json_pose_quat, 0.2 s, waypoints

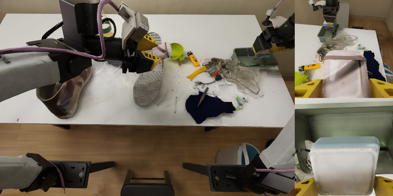R 448 -444 106, 5 -1 -100, 6 -100 2, 54. L 319 -11 236, 12 -96 -25, -99 -14 6, 45. Camera 57 2 542, 39 1 -92, 2 -100 -1
{"right": {"position": [0.448, -0.444, 0.106], "rotation": [0.008, 0.999, 0.032, 0.027], "gripper": 0.054}, "left": {"position": [0.319, -0.011, 0.236], "rotation": [0.416, 0.610, -0.505, 0.447], "gripper": 0.045}}

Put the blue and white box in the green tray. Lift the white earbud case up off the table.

{"right": {"position": [0.451, -0.440, 0.092], "rotation": [-0.005, 0.999, 0.032, 0.019], "gripper": 0.049}, "left": {"position": [0.318, -0.023, 0.243], "rotation": [0.442, 0.564, -0.538, 0.444], "gripper": 0.041}}
